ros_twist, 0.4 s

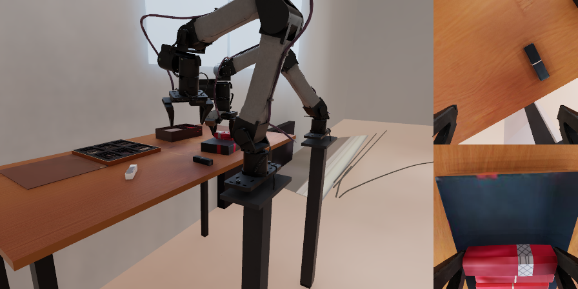R 282 28 66, 0 0 -100, 99 11 0, 74. L 249 282 152, 21 -14 -97, -57 -82 0, 89. Camera -290 914 287, 54 -80 -24, -83 -56 0

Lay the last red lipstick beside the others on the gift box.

right_twist: {linear: {x: 0.003, y: 0.000, z: -0.002}, angular: {x: 0.00, y: 0.00, z: 0.00}}
right_gripper: {position: 0.066}
left_twist: {linear: {x: 0.000, y: 0.000, z: 0.000}, angular: {x: 0.00, y: 0.00, z: 0.00}}
left_gripper: {position: 0.089}
